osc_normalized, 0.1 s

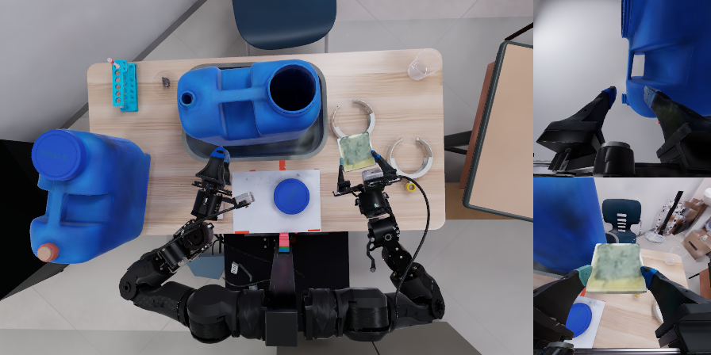R 329 -189 301, 90 19 -40, 21 -98 1, 72. L 347 132 420, 95 -29 -7, -8 -1 -100, 43. Camera 304 0 1214, -2 5 -100, -3 -100 -4

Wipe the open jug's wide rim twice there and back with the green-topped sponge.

[-0.034, -0.014, -0.064, -0.007, -0.008, -0.011, 0.34, 0.000, 0.000, 0.000, 0.000, 0.000, 0.000, 0.12]
